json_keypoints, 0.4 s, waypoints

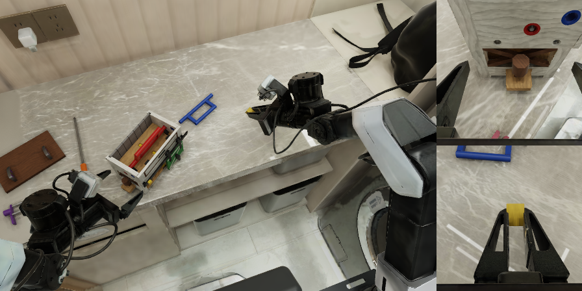R 499 -226 68, 69 48 -54, 58 -82 2, 16. L 410 142 49, 60 -70 -38, -76 -65 -1, 101. Camera 81 10 675, 49 -16 -85, -31 -95 0
{"right": {"points": [416.0, -283.7, 133.4, 488.8, -212.0, 68.1, 509.3, -241.0, 68.8]}, "left": {"points": [337.8, 225.8, 94.7, 364.5, 102.4, 49.0, 456.1, 180.8, 49.8]}}

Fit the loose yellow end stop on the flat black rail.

{"right": {"points": [431.0, -256.2, 115.0, 502.3, -172.1, 66.6, 517.4, -183.9, 72.6]}, "left": {"points": [337.7, 225.6, 94.8, 364.1, 102.1, 49.1, 456.1, 180.7, 49.9]}}
